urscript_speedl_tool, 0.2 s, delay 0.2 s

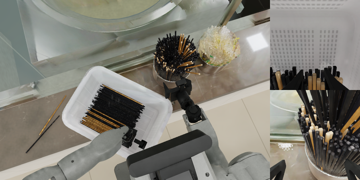R 189 1127 383, -34 37 87, 93 -1 37, 89. L -32 1334 120, 7 100 -3, -45 1 -89, 31. Camera 1368, 0 96 29, 100 0 0

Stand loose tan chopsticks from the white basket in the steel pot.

speedl(in_tool([0.000, 0.000, 0.000, 0.00, 0.00, 0.00]), a=5) # right
rq_move(3) # right
speedl(in_tool([-0.014, 0.010, 0.002, -0.04, -0.06, 0.02]), a=5) # left
rq_move(166) # left
